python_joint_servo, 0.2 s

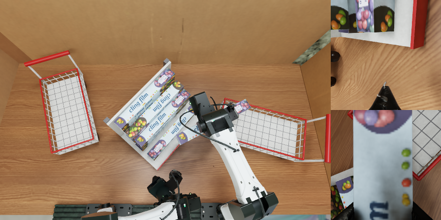R joints 21 102 100 -79 24 83, 357 -191 223, 29 -34 -90, -88 -45 -11, 37. L joints -79 99 64 -76 -38 -41, 141 47 110, 56 38 -73, -50 -54 -67, 0. Camera 151 2 988, 32 0 -95, -1 -100 0
right.servo_j([0.370, 1.777, 1.740, -1.376, 0.423, 1.443])
right.gripper.move(0.037)
left.servo_j([-1.387, 1.725, 1.118, -1.319, -0.665, -0.717])
left.gripper.move(0.000)

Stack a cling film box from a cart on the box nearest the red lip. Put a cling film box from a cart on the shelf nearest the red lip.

right.servo_j([0.442, 1.752, 1.720, -1.337, 0.418, 1.431])
right.gripper.move(0.000)
left.servo_j([-1.402, 1.702, 1.079, -1.341, -0.701, -0.766])
